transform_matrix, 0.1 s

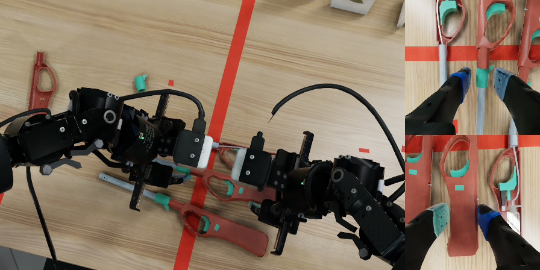R 247 -88 36, 2 50 -87, 100 -5 -1, 29. L 259 21 37, 4 -53 -84, -100 1 -5, 25. Camera 58 -54 902, 28 7 -96, 24 -97 0
right matrix: 0.047 0.999 0.020 0.247 0.865 -0.050 0.499 -0.088 0.499 -0.006 -0.867 0.036; gripper: 0.029
left matrix: -0.039 -0.998 0.039 0.259 -0.845 0.012 -0.534 0.021 0.533 -0.054 -0.844 0.037; gripper: 0.025

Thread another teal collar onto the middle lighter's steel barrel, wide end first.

right gripper: 0.018
left matrix: -0.040 -0.998 0.042 0.259 -0.849 0.012 -0.528 0.024 0.527 -0.057 -0.848 0.036; gripper: 0.026
